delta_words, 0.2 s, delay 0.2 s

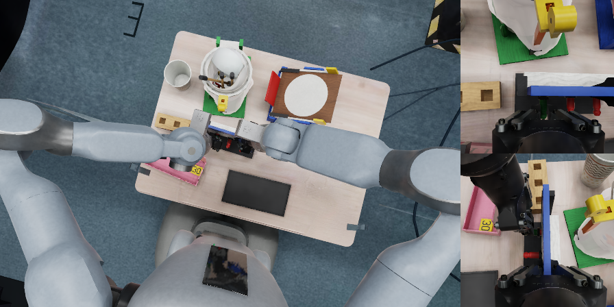R 19 1018 100, -36 93 11, 30 0 95, 8. L -50 1061 95, 20 97 14, 94 -15 -30, 11. Camera 1138, 0 100 5, 100 0 0

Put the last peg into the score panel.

R left 4 down 3 near 12 tipnear 1 ccw 1 close 8 L right 3 up 1 away 9 tipaway 1 ccw 1 tipleft 1 close 11
